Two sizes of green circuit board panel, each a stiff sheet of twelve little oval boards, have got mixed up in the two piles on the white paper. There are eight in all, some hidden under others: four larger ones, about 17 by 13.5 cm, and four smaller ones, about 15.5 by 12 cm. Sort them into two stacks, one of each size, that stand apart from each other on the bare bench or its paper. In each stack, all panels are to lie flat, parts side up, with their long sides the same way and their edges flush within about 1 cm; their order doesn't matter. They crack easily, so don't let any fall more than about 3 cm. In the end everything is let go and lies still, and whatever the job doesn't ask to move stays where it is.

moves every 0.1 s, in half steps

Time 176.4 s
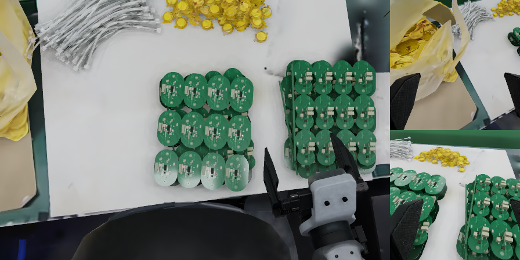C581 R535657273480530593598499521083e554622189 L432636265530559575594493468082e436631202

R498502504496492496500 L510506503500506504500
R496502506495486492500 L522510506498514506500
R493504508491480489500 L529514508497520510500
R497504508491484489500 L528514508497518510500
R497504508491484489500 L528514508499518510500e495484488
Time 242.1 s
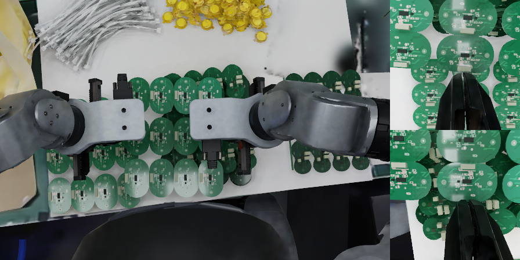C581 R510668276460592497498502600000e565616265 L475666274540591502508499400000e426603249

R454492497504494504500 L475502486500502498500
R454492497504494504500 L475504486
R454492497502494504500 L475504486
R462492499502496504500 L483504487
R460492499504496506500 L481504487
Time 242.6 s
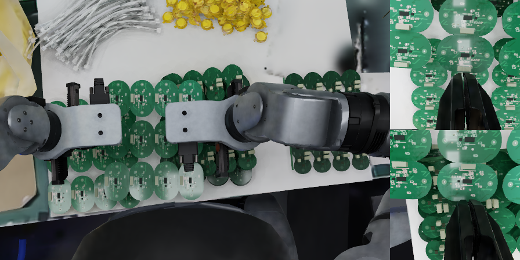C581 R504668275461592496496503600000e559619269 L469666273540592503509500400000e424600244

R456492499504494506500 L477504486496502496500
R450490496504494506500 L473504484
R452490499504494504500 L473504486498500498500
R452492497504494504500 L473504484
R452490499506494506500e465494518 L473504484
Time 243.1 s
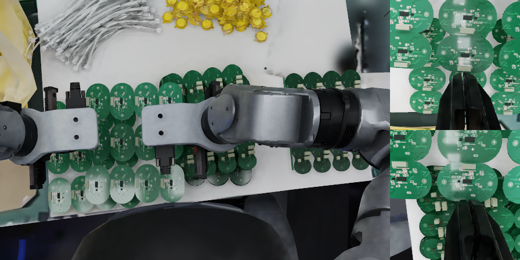C581 R496668275461592496495502600000e552621271 L462666272540592504510500400000e422598239

R452490497504496506500e465490516 L473504484496500496500
R458492493502494506500 L479504484
R457496489502494506500 L477506484
R454494493504494506500 L477504484
R450492492504494506500 L471504484
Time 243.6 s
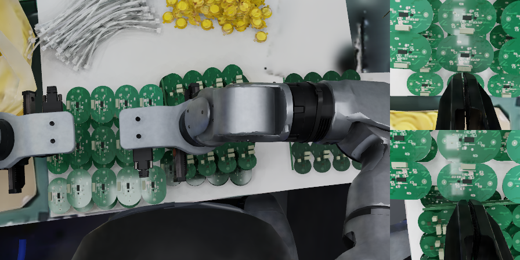C581 R490668274461592496493502600000e545621273 L455666271540591504511500401000e422596235

R450492494502494506500e461488511 L473504484496500498500
R450492494502494506500e463484513 L473506484
R450492492502494506500 L471506482
R449494490502494506500 L469506482496498498500
R454492493504496506500 L477504484
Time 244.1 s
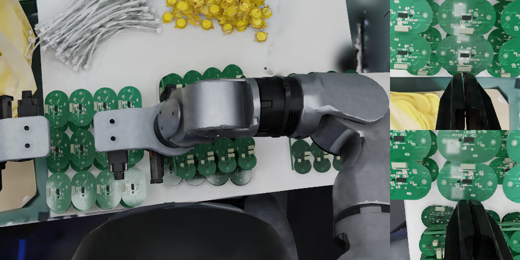C581 R483668273461592495492502600000e539619275 L448666269540591505512500401000e422595232

R464502495504496506500 L485516487
R472514496504496506500e488496501 L493528487
R474522498504496506500e490498501 L495536488
R474524496503496508500 L493538489
R474524496503496508500 L493538487
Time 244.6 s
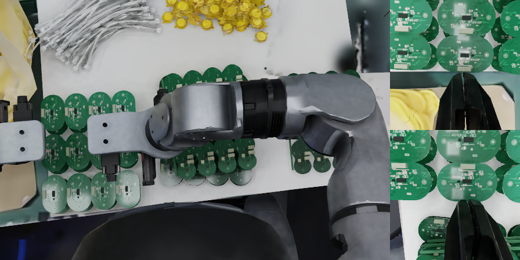C581 R481673273462592495493503600000e536620275 L446671269541591504511499401000e421597234

R474516498503494508500 L493528487
R476506498504494506500 L495518488
R480500499504496506500 L499512488
R482496499506496506500 L501512488
R482496497506494506500 L503512488
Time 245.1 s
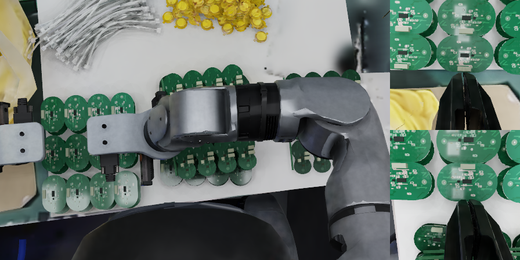C581 R480675273461592494493503600000e536621274 L445674269541591505511500401000e421599235

R484498497506494506500 L499512486
R486498497504494506500 L497512486
R488500497504496506500 L495514486
R490502497504496506500 L495514486
R494502500504496506500 L493512485
